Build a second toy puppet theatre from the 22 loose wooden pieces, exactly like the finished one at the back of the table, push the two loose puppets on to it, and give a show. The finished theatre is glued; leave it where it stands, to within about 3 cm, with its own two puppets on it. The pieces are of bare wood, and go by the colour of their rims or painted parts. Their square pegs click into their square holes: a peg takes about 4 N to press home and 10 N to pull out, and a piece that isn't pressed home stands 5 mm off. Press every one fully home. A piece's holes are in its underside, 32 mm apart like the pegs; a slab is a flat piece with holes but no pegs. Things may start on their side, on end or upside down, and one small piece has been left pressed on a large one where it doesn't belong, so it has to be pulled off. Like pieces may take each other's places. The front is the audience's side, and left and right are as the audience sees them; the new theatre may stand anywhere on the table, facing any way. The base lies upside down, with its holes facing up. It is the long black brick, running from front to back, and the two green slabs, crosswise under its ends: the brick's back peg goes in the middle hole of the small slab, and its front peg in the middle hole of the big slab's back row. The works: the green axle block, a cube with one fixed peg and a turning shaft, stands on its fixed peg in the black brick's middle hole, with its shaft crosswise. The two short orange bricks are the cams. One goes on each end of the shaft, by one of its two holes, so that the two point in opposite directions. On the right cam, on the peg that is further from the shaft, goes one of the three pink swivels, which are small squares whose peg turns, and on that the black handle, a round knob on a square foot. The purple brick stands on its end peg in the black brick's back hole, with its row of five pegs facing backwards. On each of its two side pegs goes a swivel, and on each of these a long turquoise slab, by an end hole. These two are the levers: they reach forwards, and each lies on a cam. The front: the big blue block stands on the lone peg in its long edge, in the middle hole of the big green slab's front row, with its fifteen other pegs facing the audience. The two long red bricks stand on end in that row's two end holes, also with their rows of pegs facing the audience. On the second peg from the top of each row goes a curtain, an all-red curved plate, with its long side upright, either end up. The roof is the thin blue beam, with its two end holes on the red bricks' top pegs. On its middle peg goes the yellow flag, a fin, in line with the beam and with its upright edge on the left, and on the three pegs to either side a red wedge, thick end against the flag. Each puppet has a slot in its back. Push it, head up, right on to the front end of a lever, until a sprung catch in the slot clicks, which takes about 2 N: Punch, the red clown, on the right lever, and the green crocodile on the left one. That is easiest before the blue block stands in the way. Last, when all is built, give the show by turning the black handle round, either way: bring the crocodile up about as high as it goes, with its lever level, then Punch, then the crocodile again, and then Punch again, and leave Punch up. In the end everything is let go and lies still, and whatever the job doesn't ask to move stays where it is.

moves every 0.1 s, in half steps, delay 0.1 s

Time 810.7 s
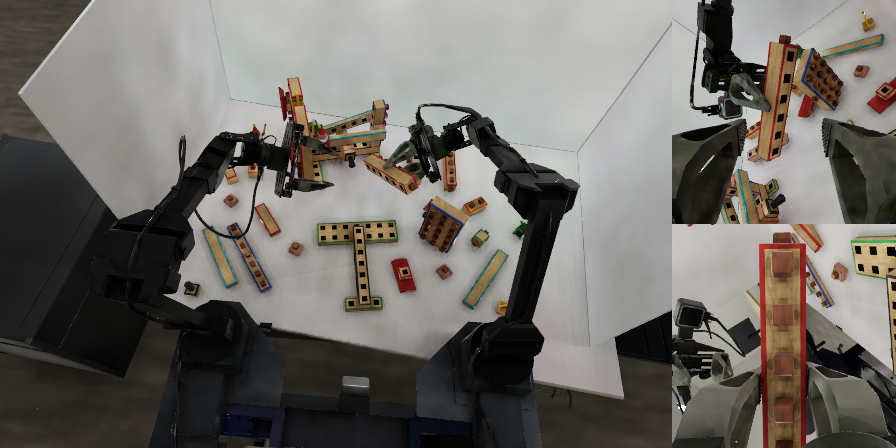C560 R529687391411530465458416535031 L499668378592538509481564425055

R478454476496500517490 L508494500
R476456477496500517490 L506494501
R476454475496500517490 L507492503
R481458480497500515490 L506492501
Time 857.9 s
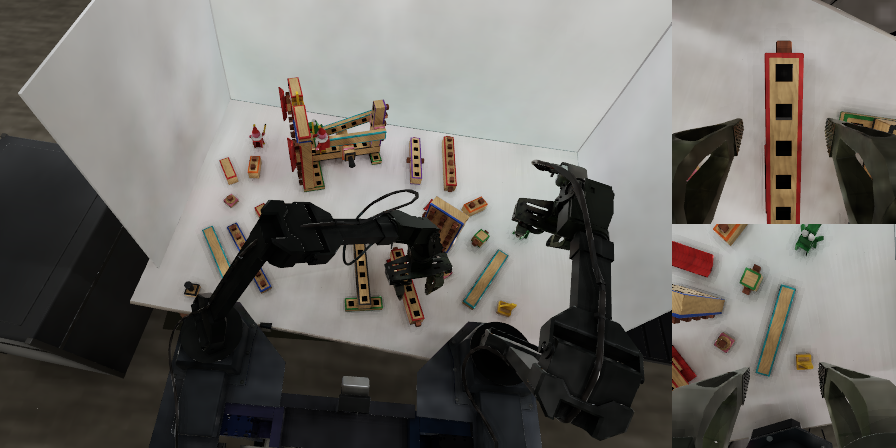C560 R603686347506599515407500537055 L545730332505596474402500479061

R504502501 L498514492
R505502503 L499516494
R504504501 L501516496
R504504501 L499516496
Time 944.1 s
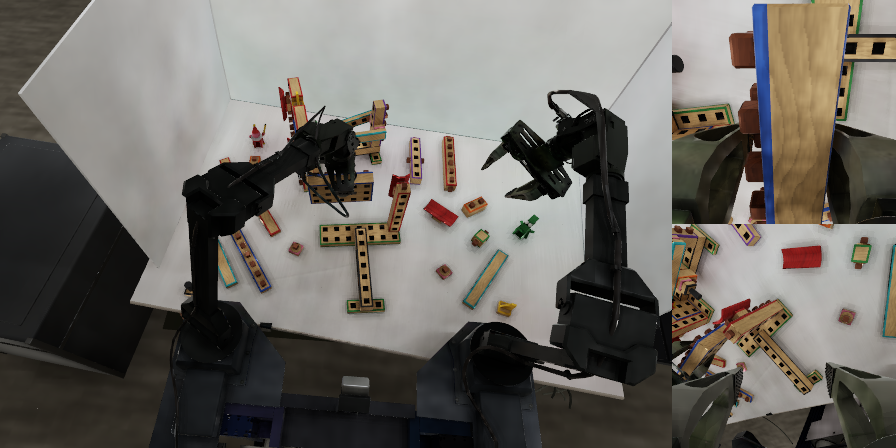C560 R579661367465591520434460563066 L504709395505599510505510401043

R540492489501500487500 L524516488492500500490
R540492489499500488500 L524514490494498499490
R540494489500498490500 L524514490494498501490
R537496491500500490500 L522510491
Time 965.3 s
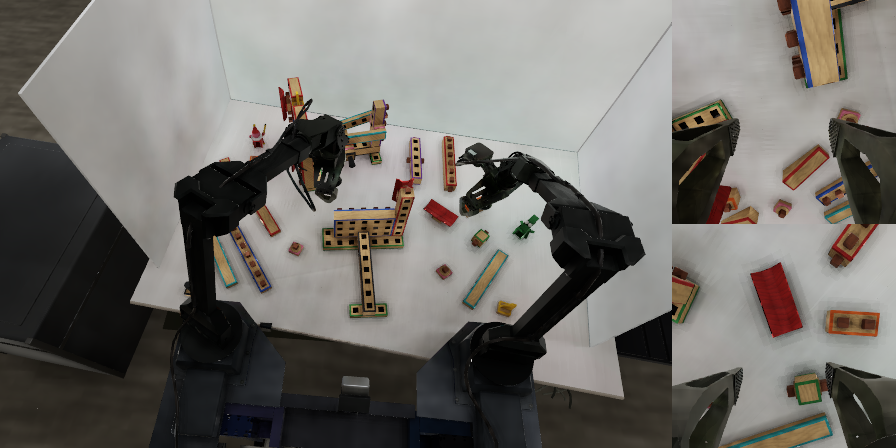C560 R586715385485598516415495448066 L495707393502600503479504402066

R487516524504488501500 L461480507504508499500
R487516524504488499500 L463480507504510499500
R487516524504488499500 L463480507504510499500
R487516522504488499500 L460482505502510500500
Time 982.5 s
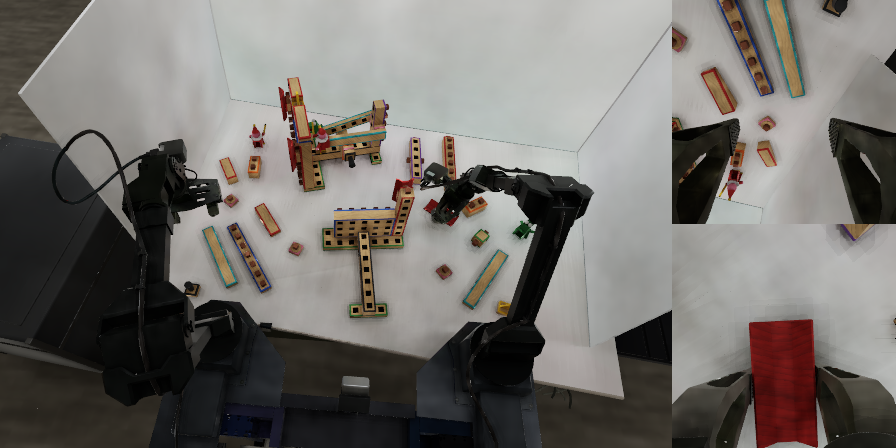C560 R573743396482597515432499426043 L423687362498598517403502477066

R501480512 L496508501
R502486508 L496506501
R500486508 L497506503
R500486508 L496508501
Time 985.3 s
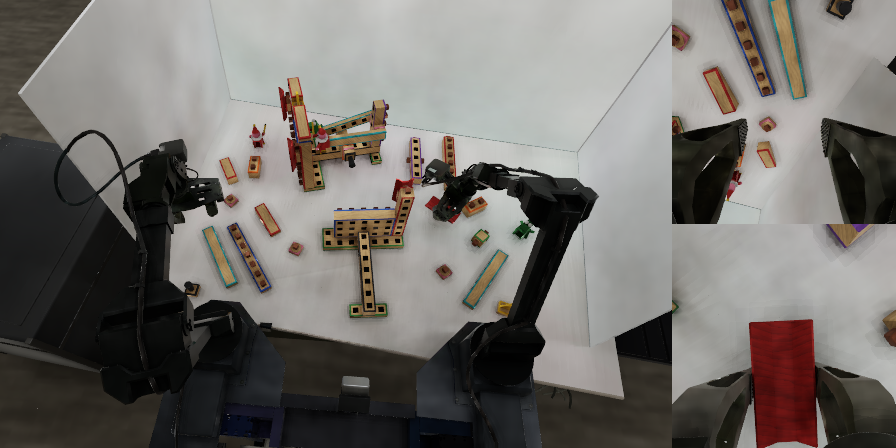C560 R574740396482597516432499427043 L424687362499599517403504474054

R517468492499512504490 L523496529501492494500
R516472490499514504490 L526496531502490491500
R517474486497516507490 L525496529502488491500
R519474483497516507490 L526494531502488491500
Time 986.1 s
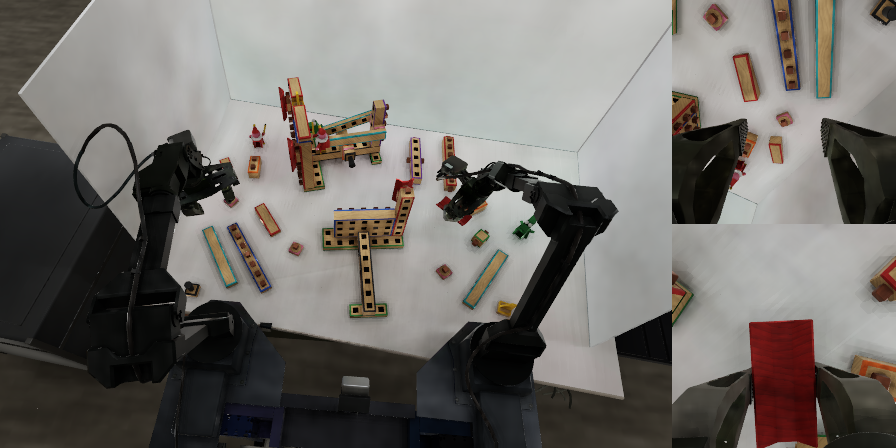C560 R579733390479597513423492437043 L433686368506598519409513462054

R515476486497516507490 L529496526500490492500
R515476484497516507490 L531496528500490492500
R515476484497516507490 L531494528500490492500
R514478482497516507490 L531494528502490491500
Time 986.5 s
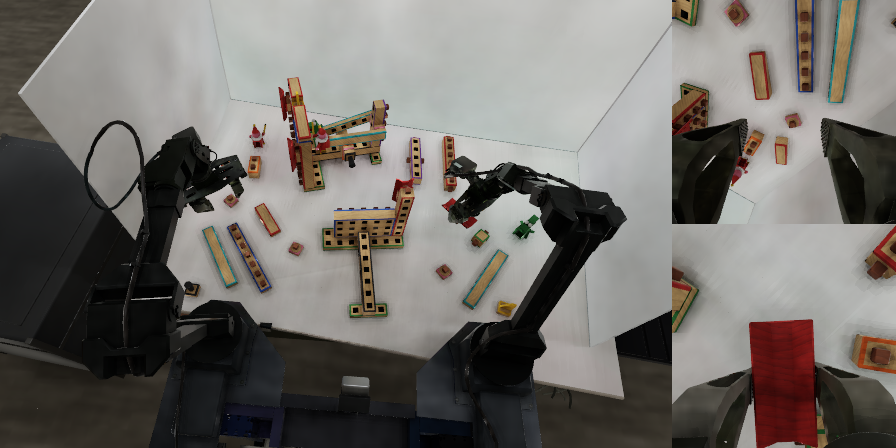C560 R581730387476596512419487443043 L438685371510598519412518455054

R510482489499512504490 L521498522501494494500
R510482491499512504490 L521496522501494494500
R509480488499512506490 L524498523498490492500
R510478483497514507490 L532496523498490492500
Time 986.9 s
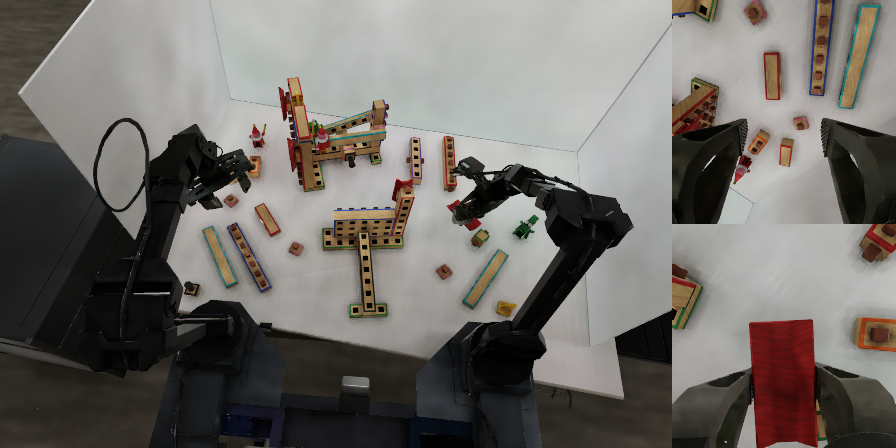C560 R583728384474596512416484449043 L443684373513597520416522450054

R513478485497516507490 L534496521498490492500
R511478485497516507490 L534496523498492492500
R510480483497514507490 L534494523500490492500
R507484488499512506490 L523498519501492494500
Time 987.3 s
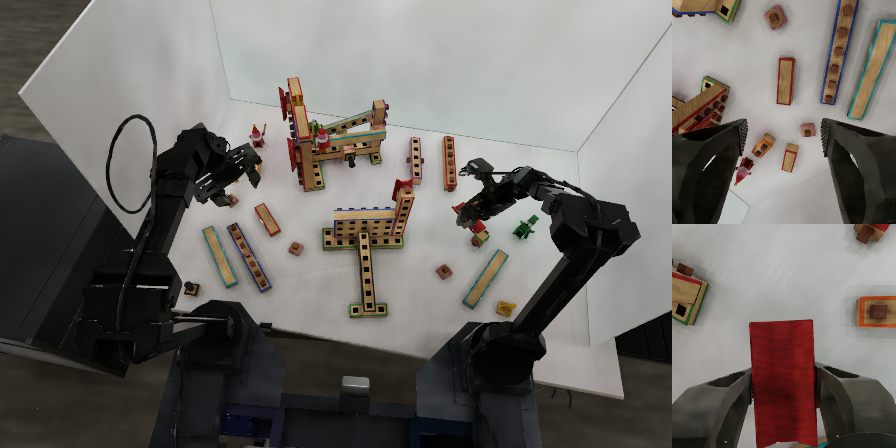C560 R584725381472595512413479456043 L448684375517597519421525444054

R507484488499512506490 L525496519501494494500
R507482488497514507490 L529496520498492492500
R508480482497514507490 L536494520498490490500
R510482481497516507490 L535498519496490491500
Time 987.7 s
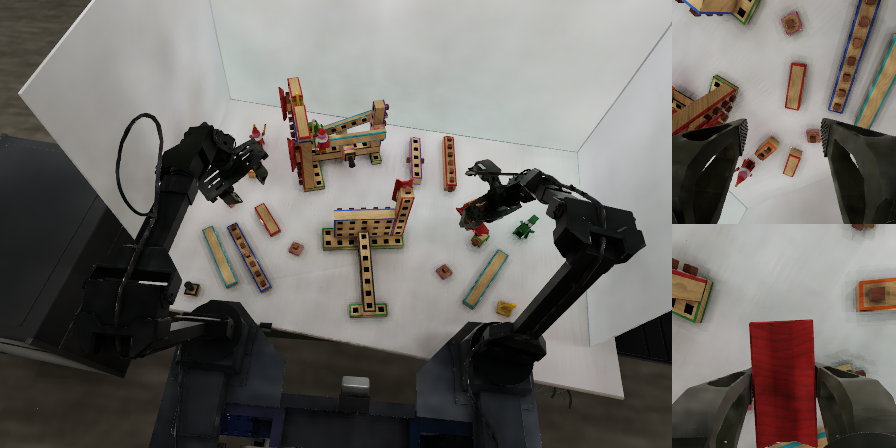C560 R585723378469594512411476462043 L453683376520596520426528439054

R506482480498514509490 L533498519496490493500
R507482484498516509490 L536494520498492492500
R507484488497512507490 L526498516499494494500
R506484488497512507490 L526498516499494494500
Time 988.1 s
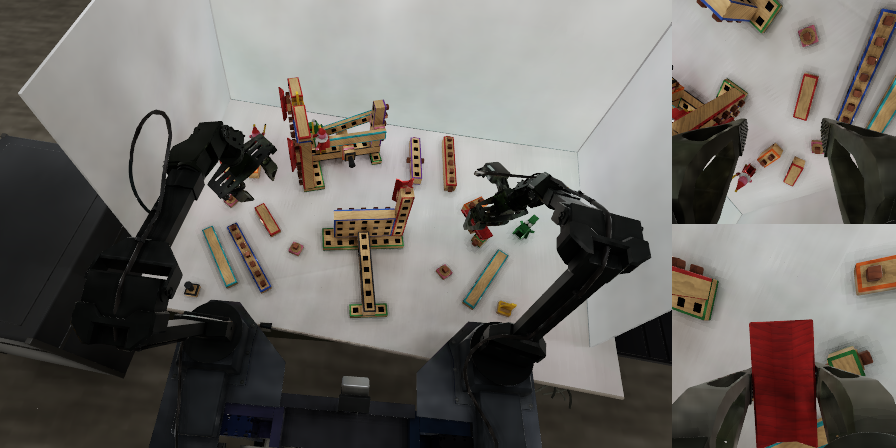C560 R587720374466593513409471469043 L458682377523595519431530434054

R503484485497512507490 L530498514496492493500
R504484483497514507490 L534496515496492493500
R504482483497514507490 L536496514496490491500
R504484483498516509490 L536496514496490491500
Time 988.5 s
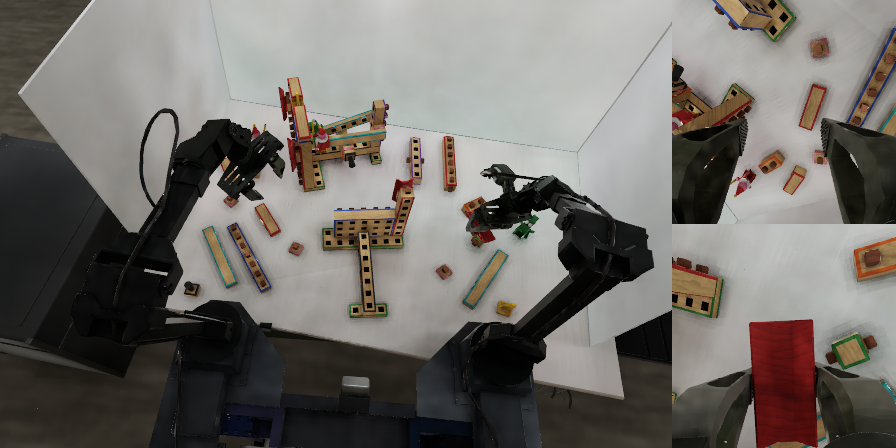C560 R587718371464592513409468475043 L463682378526595518436531429054

R504484481498516509490 L536498514496490493500
R503486485497512507490 L530498516497494495500
R503486487497512507490 L530498514497494495500
R501486485498512509490 L533496511496492493500
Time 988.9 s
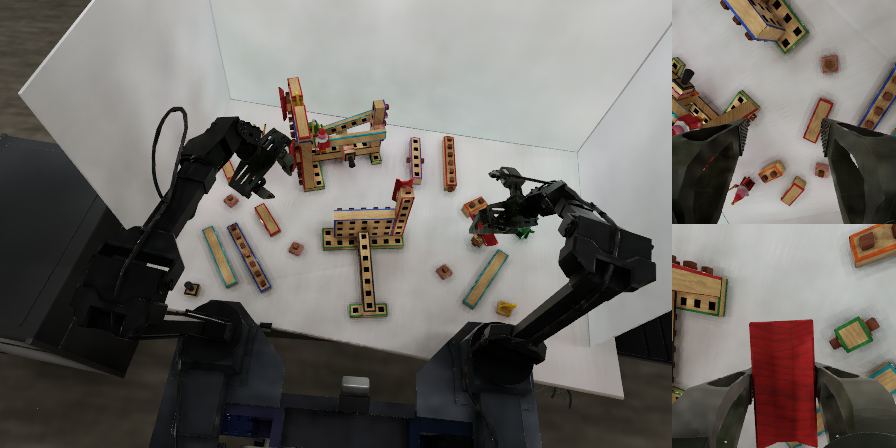C560 R588716368461591514408464482043 L469681378529594517442532425054

R500486484498514509490 L537498510494492493500
R501484485498514509490 L539498509494492493500
R500484484498514509490 L539498509494492491500
R501484485498514509490 L537498510494492493500
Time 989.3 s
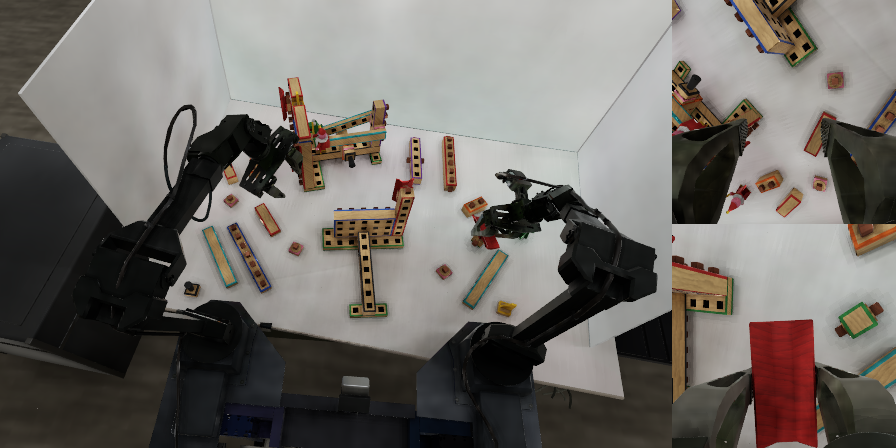C560 R587713365459590516409460489043 L475680378532593516448531420054

R501488487498512509490 L529500510497492495500
R499490488498512509490 L531498509497492495500
R497488486498512509490 L535496508494492493500
R496488484496512509490 L537496508494492493500
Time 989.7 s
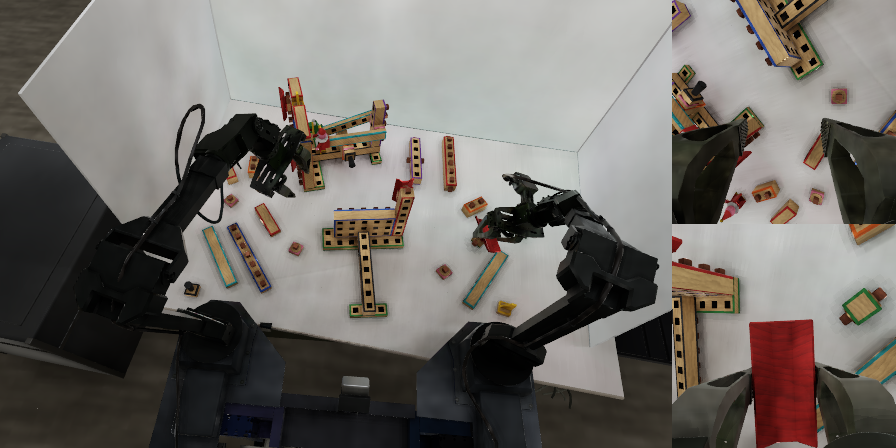C560 R587711362456588517410456495043 L480680378535593515454531417054

R496486484496514511490 L540496505494492493500
R496486484498514511490 L540496505494492493500
R497486486498514511490 L539498507494492493500
R495488489498512509490 L532496507494494493500
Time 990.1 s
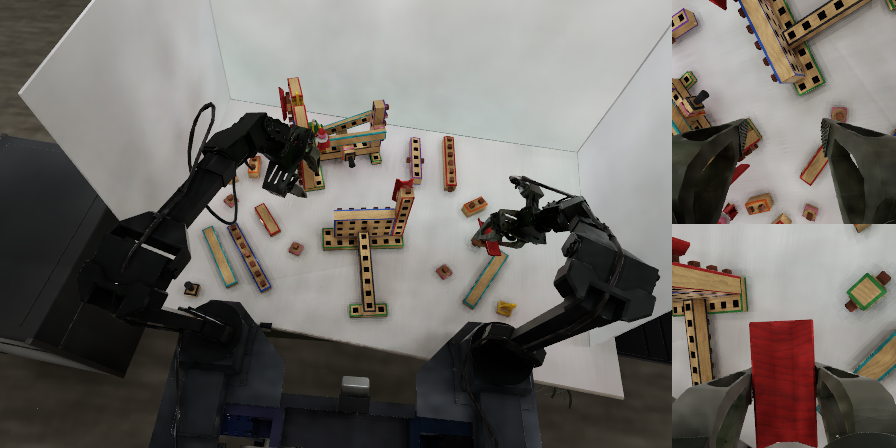C560 R587709359453586519413451502043 L486679377538592513460529413054

R495490489498510509490 L532496505494492493500
R491490490498510511490 L533498502492492494500
R491488490498512511490 L537498502492492494500
R489488490497512513490 L539498501492492494500
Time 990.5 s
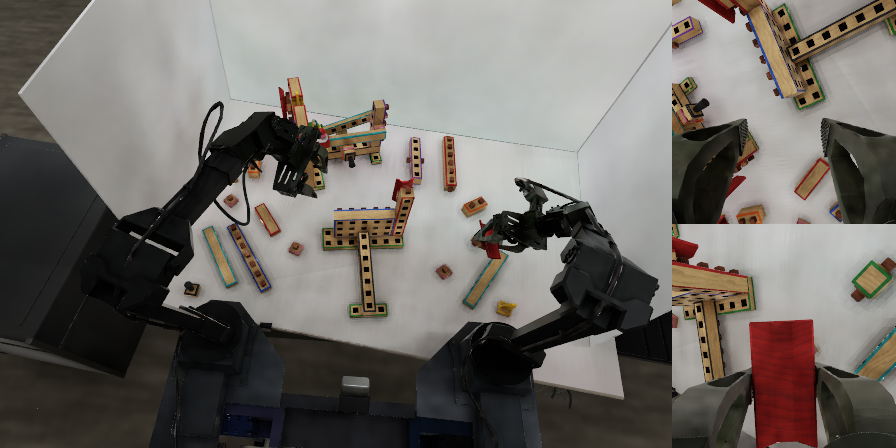C560 R585707356450584521415447507043 L491679377541591511466526410054

R489486490499512513490 L539498501492492494500
R489488488499512513490 L539498501492492494500
R489490490498510511490 L534498504495492495500
R488490494498508511490 L535498500493494496500
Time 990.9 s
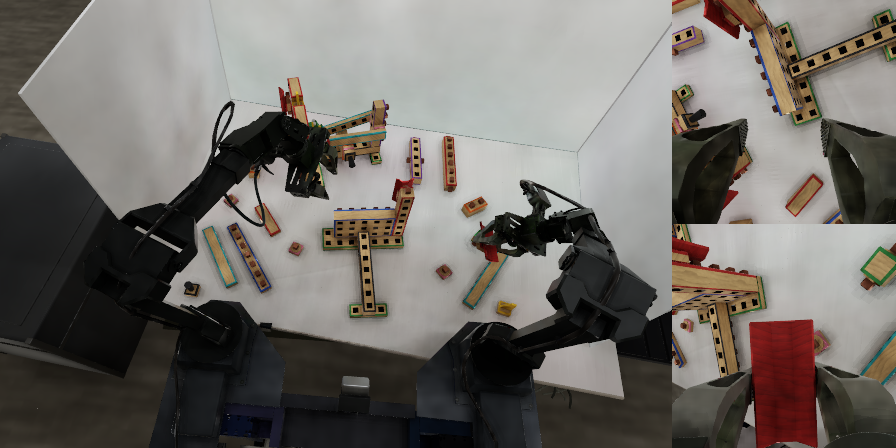C560 R584705354446581524419443513043 L497678375543590509472522407054

R483490496497508513490 L535498500493492496500
R481488496497508515490 L538498497490492494500
R481488496500508516490 L538500497490492494500
R481488496500508516490 L536498498492492494500
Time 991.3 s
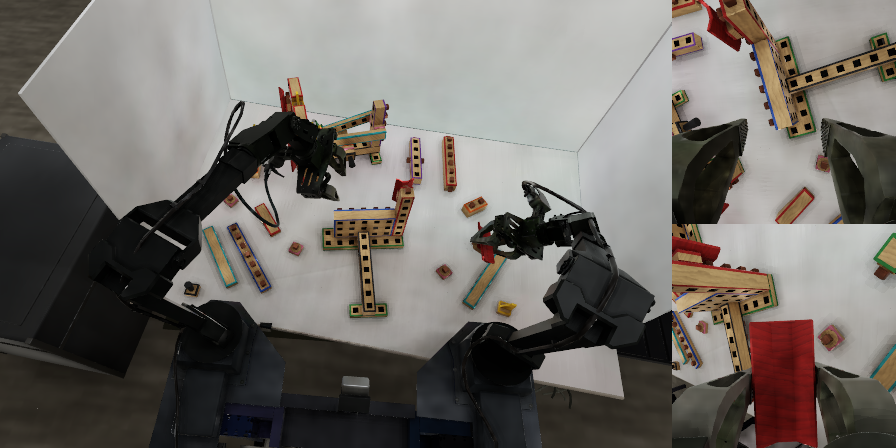C560 R581703353442577525424438516043 L502678374545589506478518404054

R481488498499508515490 L538498497492492494500
R483488498499506513490 L534496498493494496500
R480488501499504515490 L534498496491494496500
R476490504500502516490 L536500494491492496500
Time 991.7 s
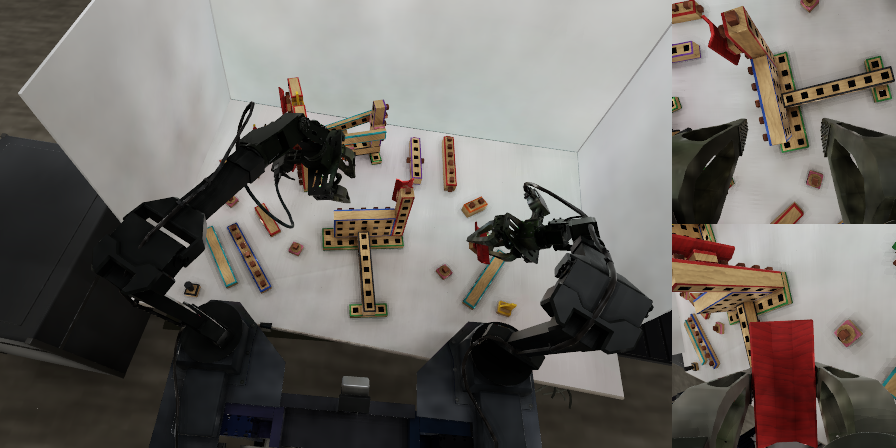C560 R578701352437573527429432519043 L507677372547588504483514402054

R473490506500502518490 L537500493491492496500
R470492505500500518490 L538498495490492494500
R468492503500498518490 L537500493489492496500
R468492503500498516490 L537498493489492496500
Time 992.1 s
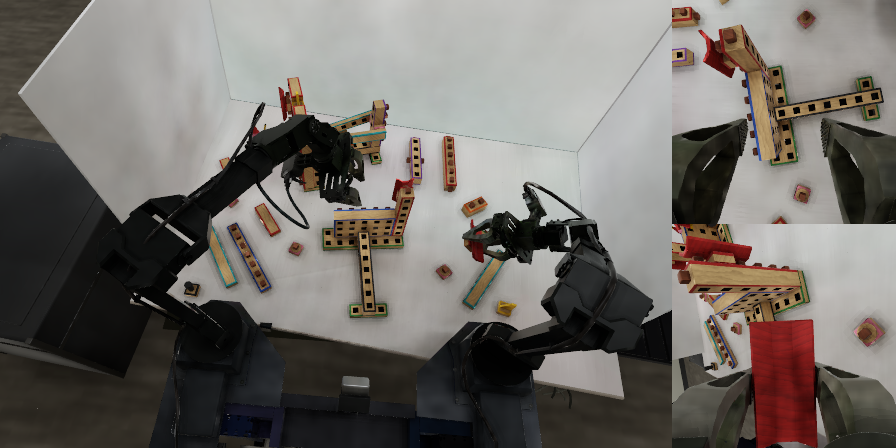C560 R574699353432567529435426519043 L513677369549587502488508401054

R468492503500498516490 L536498494491494496500
R470490505502498516490 L533500490491494496500
R469492507500496516490 L535500490491494496500
R466490506500496516490 L537500489491494496500
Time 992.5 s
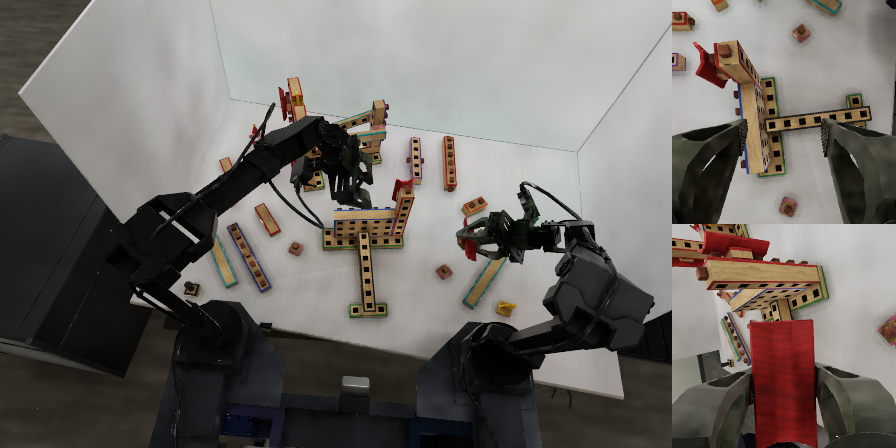C560 R570698353427562529441421519043 L518676367551586499493503400054

R466490506500496516490 L539500491491494496500
R471490507502498518490 L537500491491492496500
R469490507502496518490 L538498489489492496500
R471492507500496516490 L537498489491494496500
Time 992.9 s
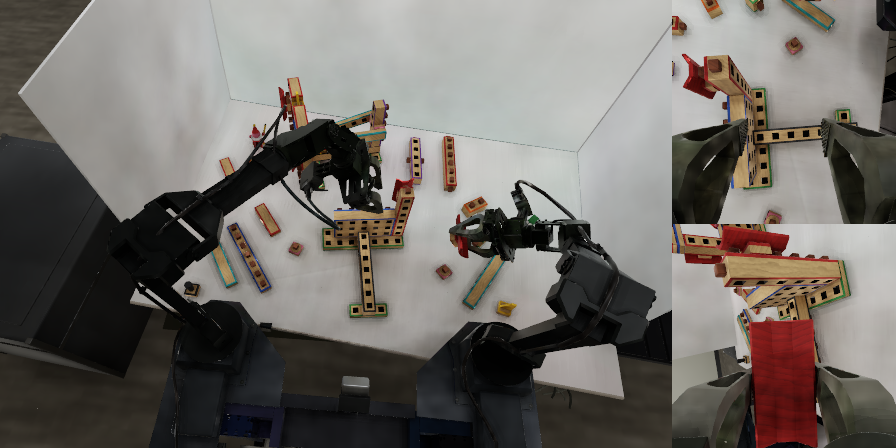C560 R565696354422555529448417517043 L523676364552585496498497400054

R469490507500496516490 L529508493493496497500
R467490508500496518490 L526514496495496497500
R465488510501496520490 L524520496
R463488509500496518490 L524524496496498499500
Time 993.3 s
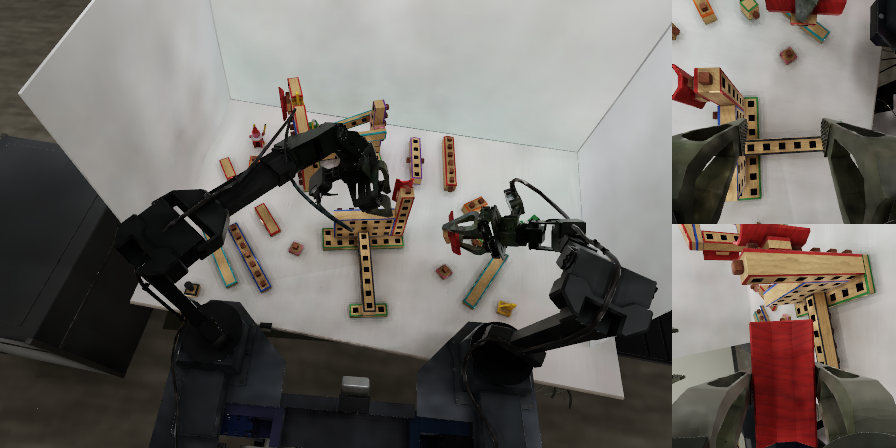C560 R560694356417548528455412516043 L527677362554584495500493400054

R463486511502494518490 L522526497
R467488510502496518490 L519528494494498501500
R467490508502496518490 L511524495
R467488508500496518490 L507516496
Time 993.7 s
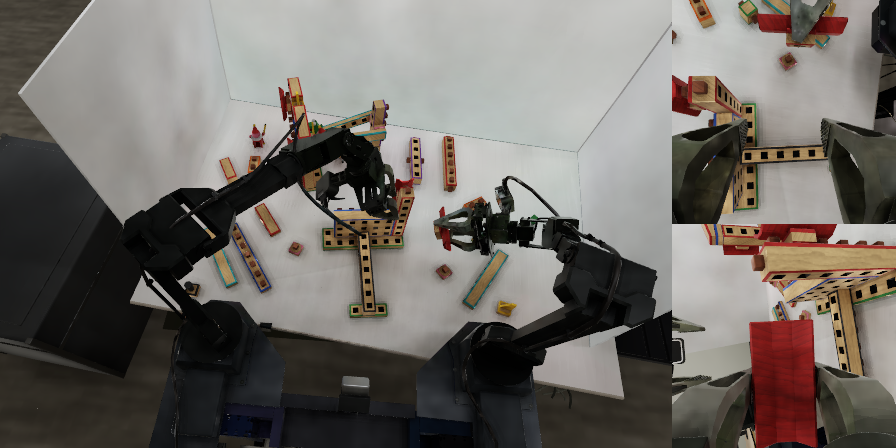C560 R555692357412540527463408514043 L531679362554584494501492400054

R465488508500496518490 L502512501
R465488508501496520490 L502512500
R465488510501498520490 L502508500
R468490505500496516490 L502512500
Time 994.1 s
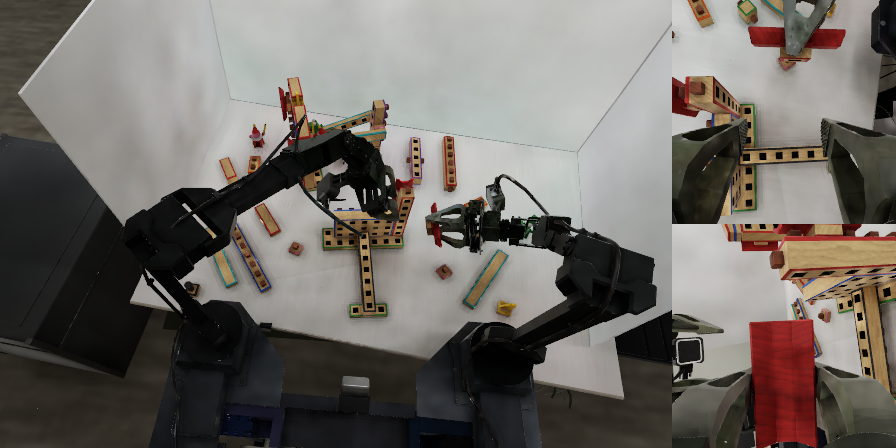C560 R550690359408531526472405512043 L531680362554584494501492400054

R473488508502498516490 L502510500
R473490506500498516490 L502510500
R475492508500498516490 L504510499
R474492504499498515490 L504510499
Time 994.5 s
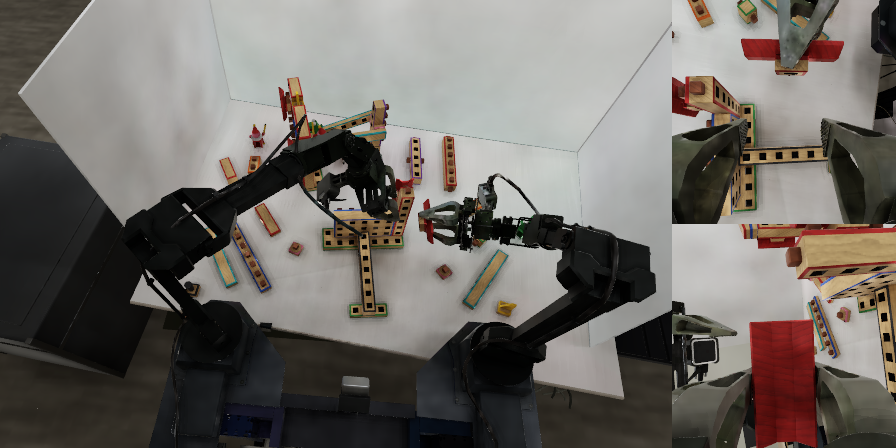C560 R546688360406523526480403512043 L531680362554584494501492400054

R477492505499500513490 L502512500
R479494505499498513490 L502510500
R480494503501498512490 L500510502
R482494504500498510490 L504510499
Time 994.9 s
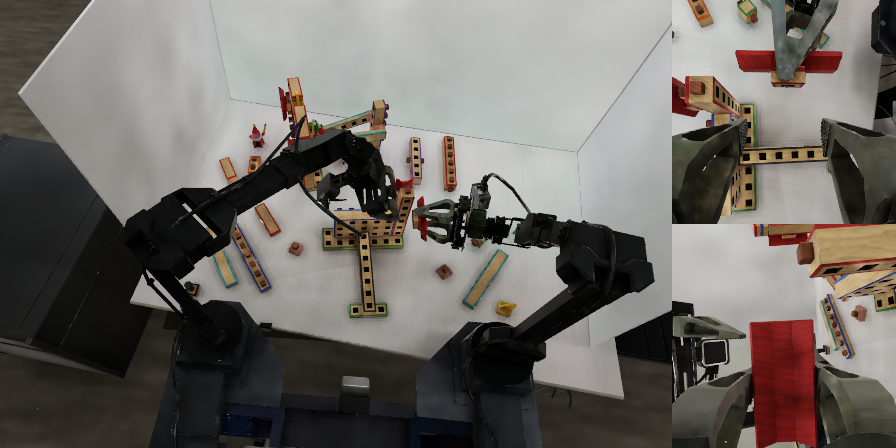C560 R542687361405517526486402512043 L531680362554584494501492400054

R484494504500498508490 L502510500
R486496501500498508490 L502510500
R488498503498500509490 L503510497
R486498503500500508490 L502510501
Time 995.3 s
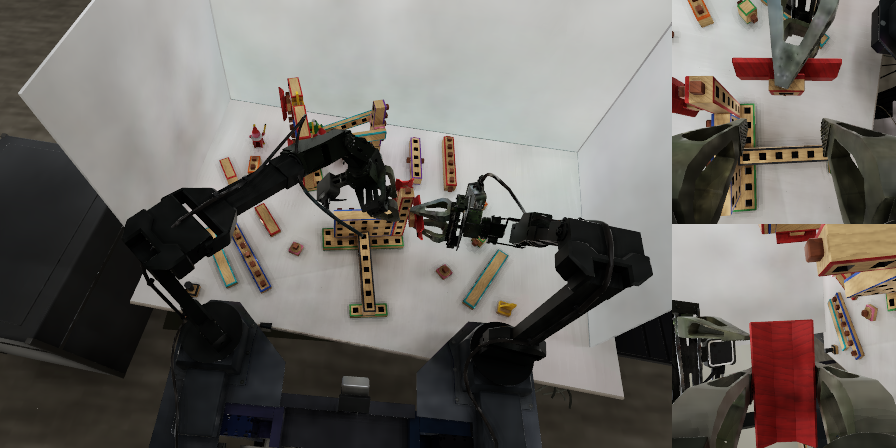C560 R540686361404513525490401512043 L531680362554584494501492400054

R486496503500500508490 L504508499
R486496501500498508490 L502510500
R488498503498498509490 L502510500
R486498501500498508490 L504510499
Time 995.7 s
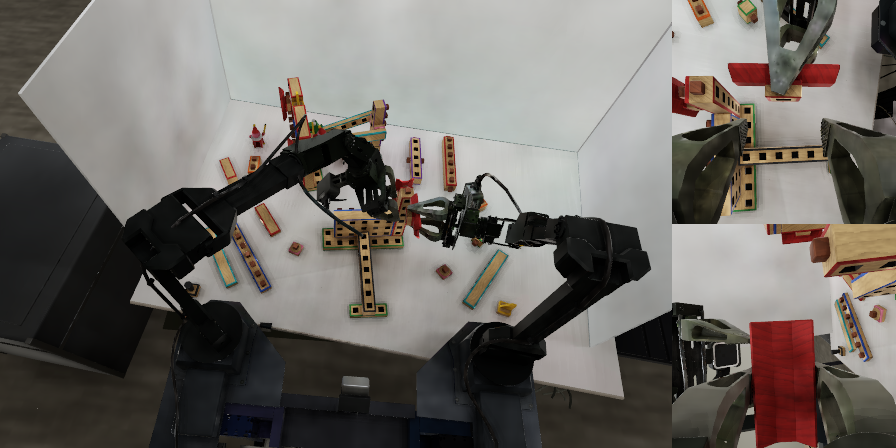C560 R539685362404510526493401512043 L531680362554584494501492400054

R486496501500500508490 L502510500
R486496503500500508490 L504510499
R486496501500500508490 L502510501
R486496501500498508490 L502510500
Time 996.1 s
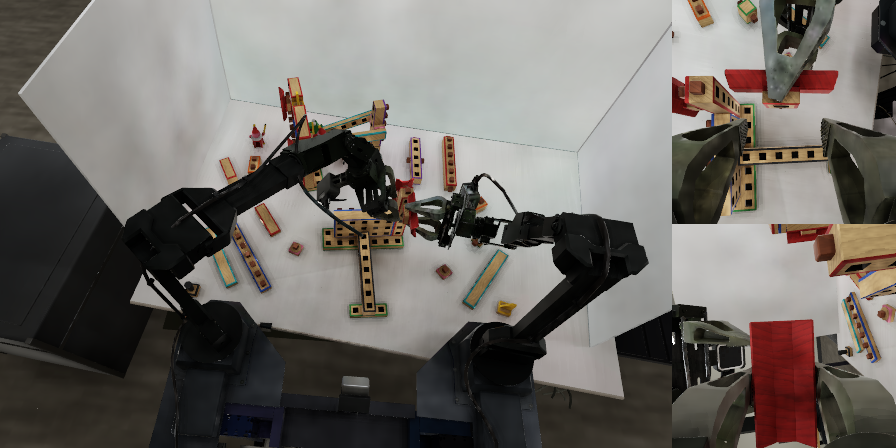C560 R537685363404506526497401512043 L531680362554584494501492400054

R490500500 L502510500
R494500499 L502510500
L504508499
L502508500
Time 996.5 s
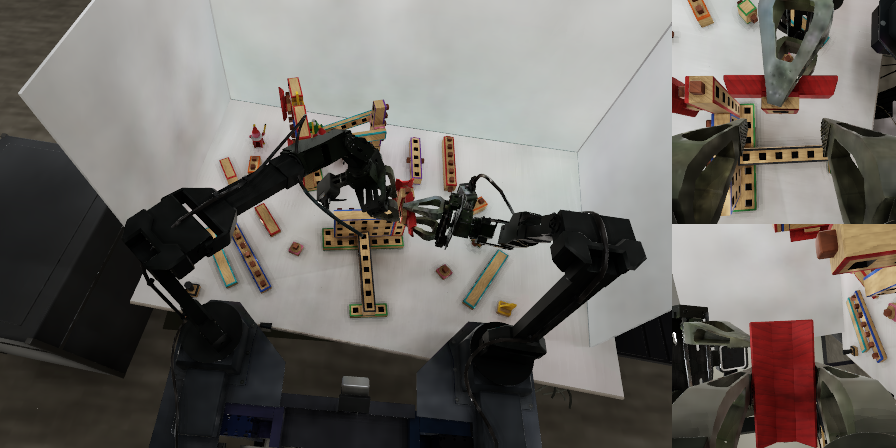C560 R536684363404504526499401513043 L531680362554584494501492400054

L502510501
L504510499
L502508501
L502506501
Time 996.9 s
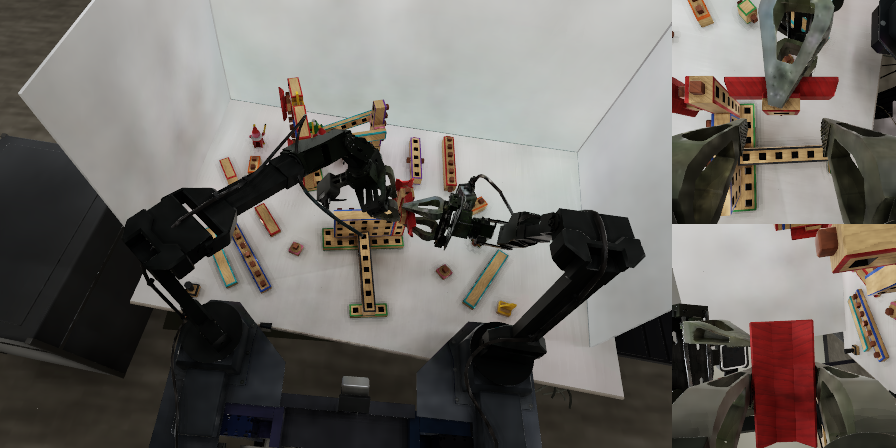C560 R536685363403503526500401513043 L531680362554584494501492400054

L502510501
L502510500
L502508500
L502510500
L502510501
L502508501
L502508500
L502508500
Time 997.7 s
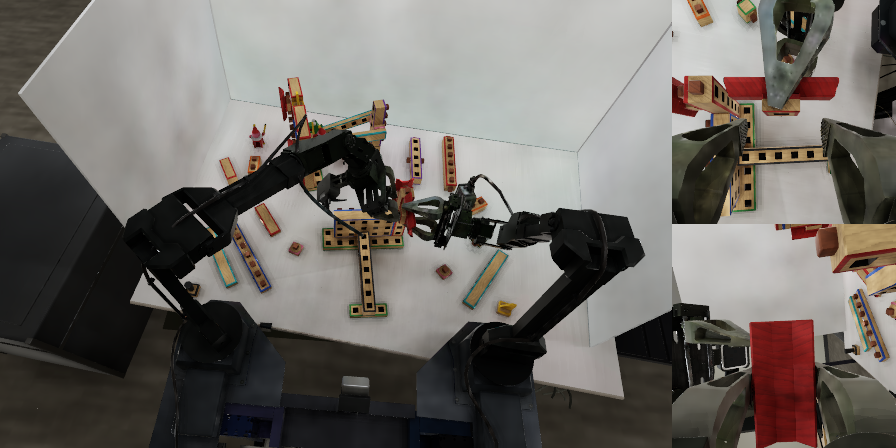C560 R536685363403503525500401513043 L531680362554584494501492400054

L502508500
L502506500
L502506500
L501506498
L500506502
L501508498
L502506500
L500510500
L502504500
L505506503499502504500
L509506504498502509500
L514502507498502511500
L514500507498502511500
L512506506500502508500
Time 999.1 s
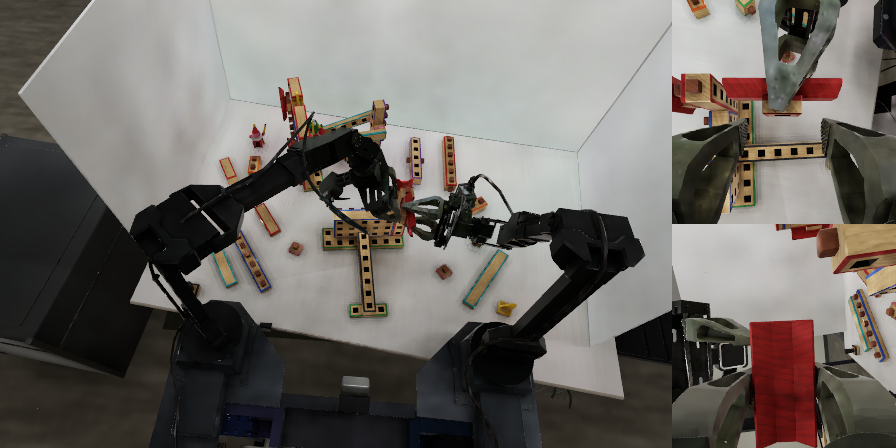C560 R536685363403503525500401513043 L532681362550586492501490400054

L511508504
L511508504
L509506502
L511506502
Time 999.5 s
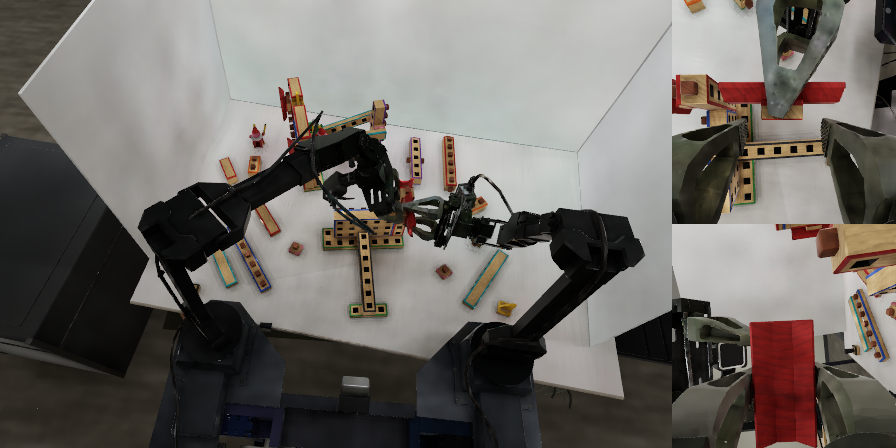C560 R536685363403503525500401513043 L533683362547588491500490400054

L508510500
L508512500
L504514501
L505516497
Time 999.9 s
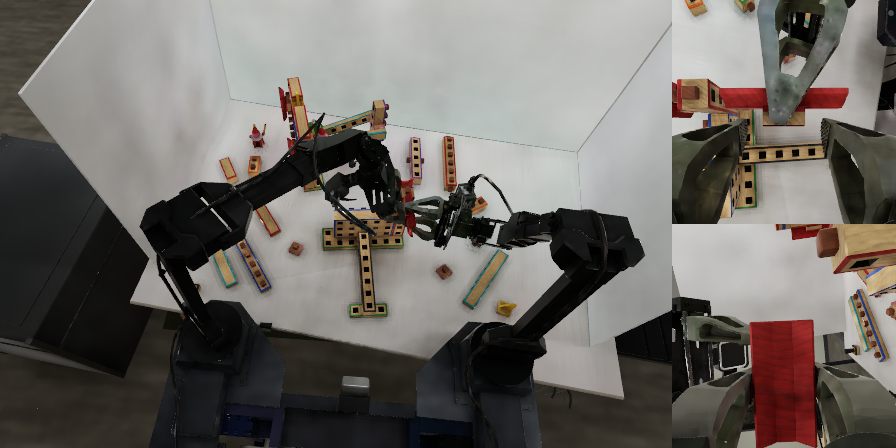C560 R536685363403503525500401513043 L534683362548587492501491400054

L501516498
L505514497
L506516499
L506516499
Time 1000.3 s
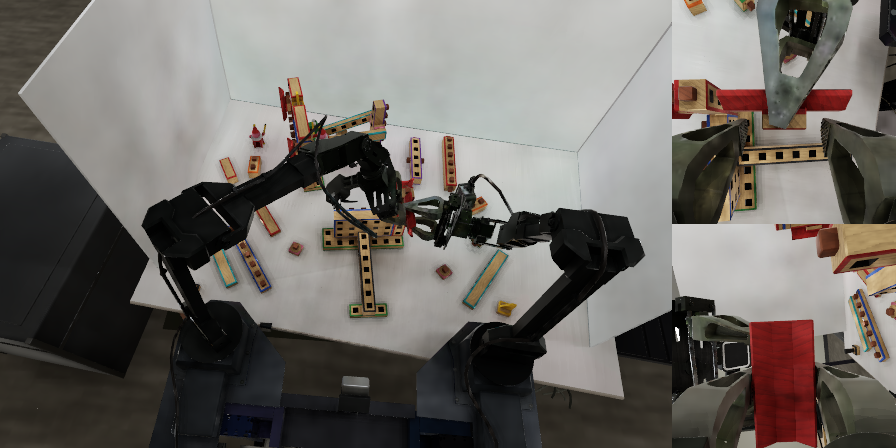C560 R536685363403503525500401513043 L535685362548588493501491400054

L503514497
L503510495
L500510500
L501506498
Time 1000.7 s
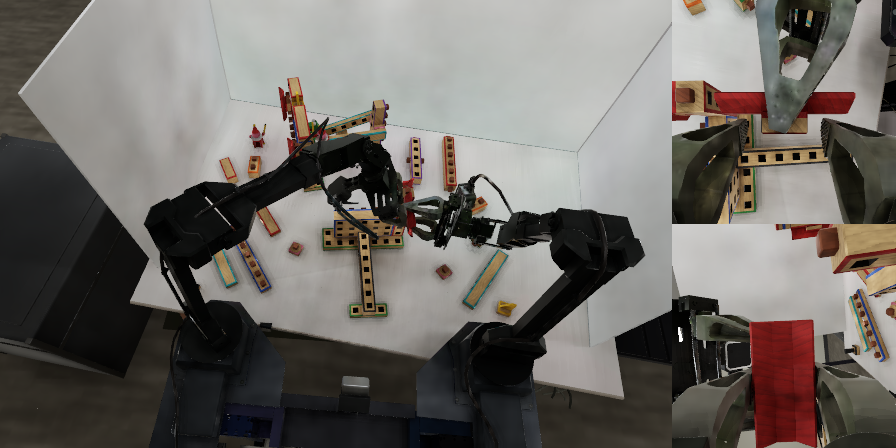C560 R536685363403503525500401513043 L535686362548588492501491400054

L500506498
L502508500
L501506498
L501506498
L500506498
L501506498
L500506500
L501504498
L502508500
L500504500
L501506498
L502506500
L500506500
L502506500
L500506500
L502506500
L502506500
L502504500
L502504500
L502504500
L501504498
hold
L501506498498502500460
L500502500498500500460
L502502500498500500460
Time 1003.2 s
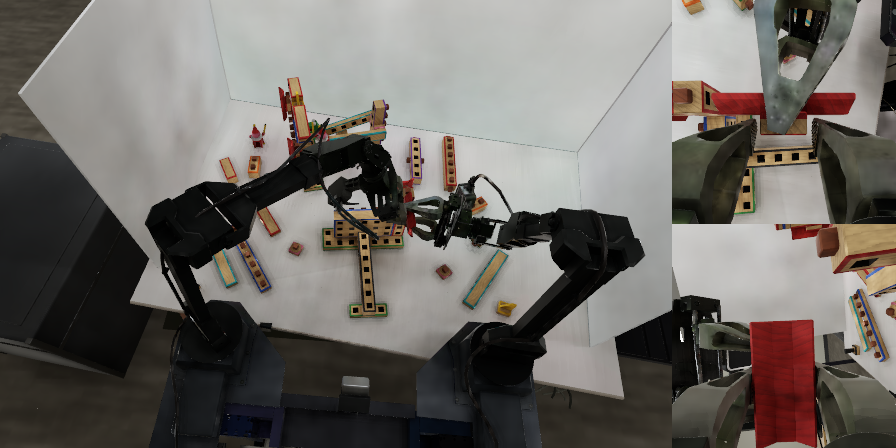C560 R536685363403503525500401513043 L535686361548588492501491400036

L502502500500502500470
L500502500498500500470
L500502500498500500470
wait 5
R500498502502500500525
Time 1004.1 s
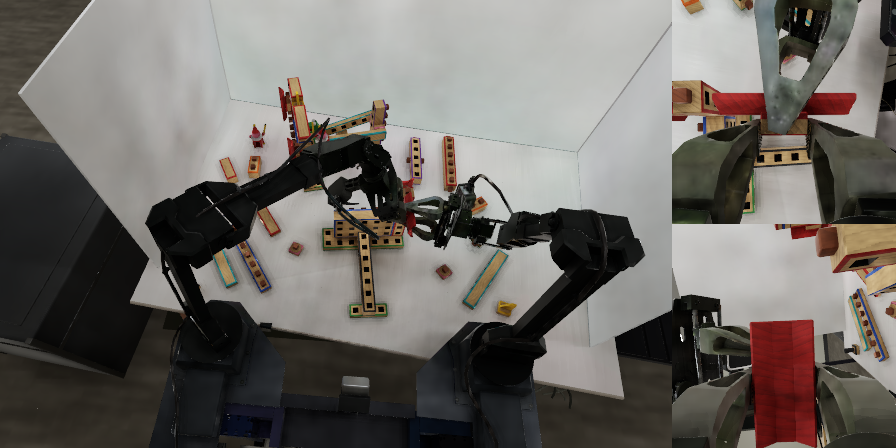C560 R536685363403503525500401513043 L535686361548588492501490400031

R502500501500502500525
R500498502500500500521
hold
L502496501
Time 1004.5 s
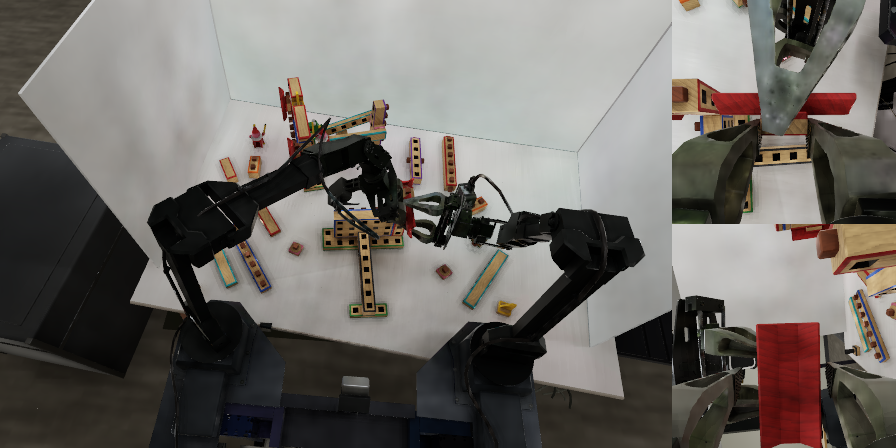C560 R536684363403503526500401513066 L535687361547588491501489401031

L502496500
hold
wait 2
R511500495
R523496495
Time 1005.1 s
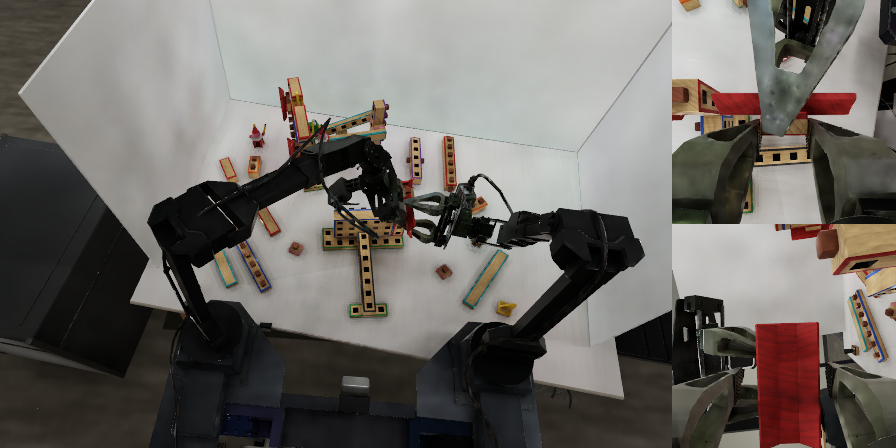C560 R536685363403504525499401513066 L535687361547588491501489401031

R534494494502502500500
R538494495
R528496496
R522490499503496497500 L500504498503504503490
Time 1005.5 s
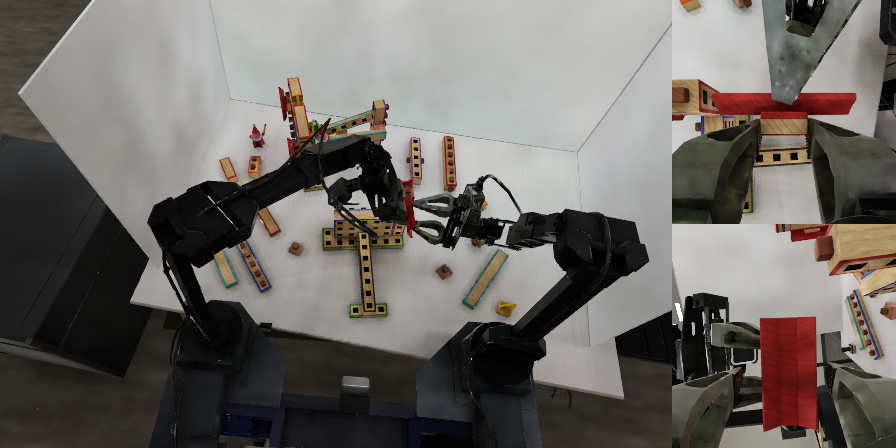C560 R540684362403504525499401512066 L535687361547588491501489401031

R521482503507490494500 L501508494505508505490
R526478506509488494500 L501510496508510506490
R526478506509488494500 L501512496506510507490
R524480507508488490500 L501520494508512508490
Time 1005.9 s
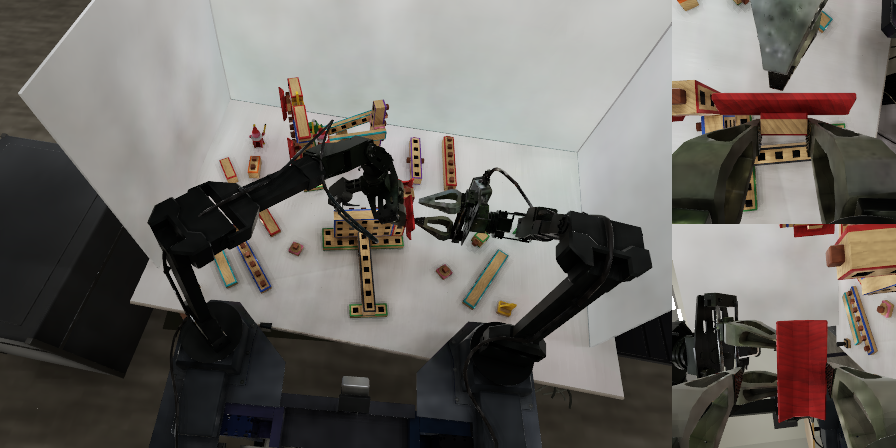C560 R544682362402507520495400508066 L535688361545589492498492400031

R524478505507484488500 L503524493511516512490
R527476508509484486500 L504528491511518514490
R524480507507486488500 L502526491509516512490
R524480507507488486500 L501524496511516512490
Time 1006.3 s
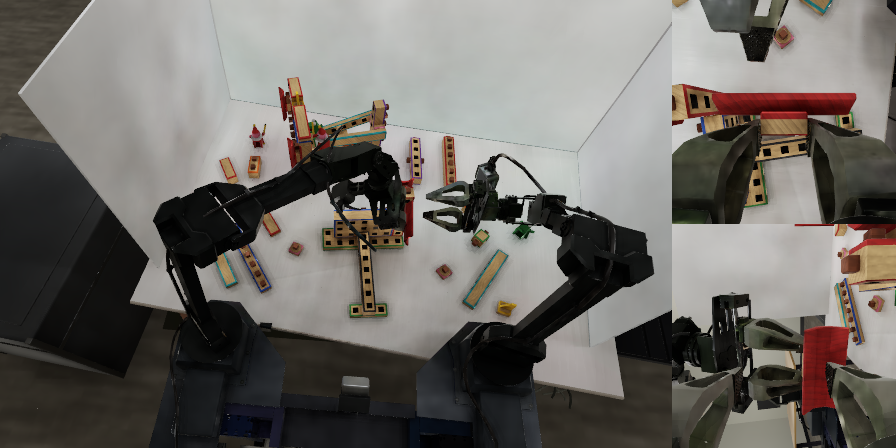C560 R548678363401513511487401503066 L535691359539592494490498401031

R526482506505488485500 L501522498511516512490
R530480507507488484500 L503526495513518511490
R530480507507490484500 L503522495513518511490
R530482507504490483500 L501524496511516512490
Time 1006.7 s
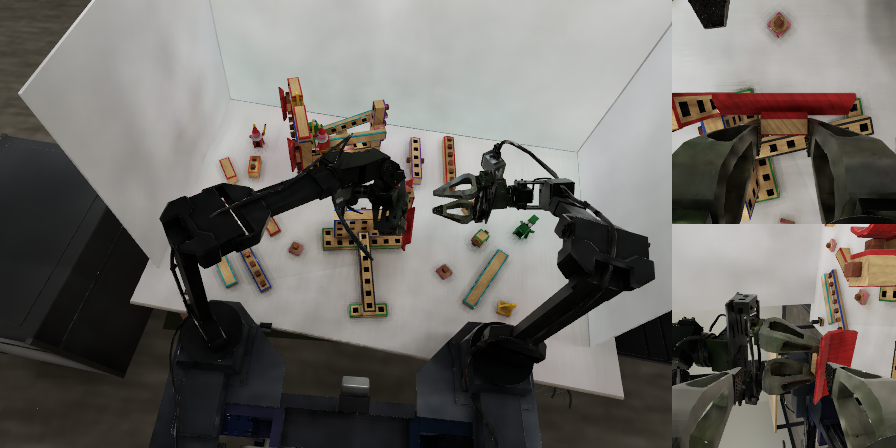C560 R552675364403523503477403499066 L535694358533594497480504402031

R530480507504492481500 L501522496511516512490
R532482507504492481500 L500520498511518512490
R534480506504494481500 L501522498513518513490
R526484504505496486500 L502516500511514510490
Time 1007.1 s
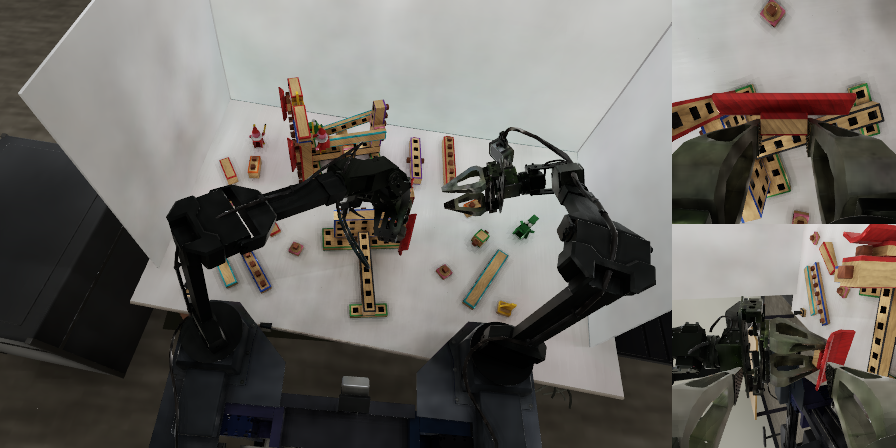C560 R557673364406534497466406496066 L535697357527596500471508405031

R526484504503498487500 L502514500508512508490
R528484506503498485500 L502514501510514508490
R532480507502498481500 L503514497511516510490
R534480506502498481500 L503516495511516512490
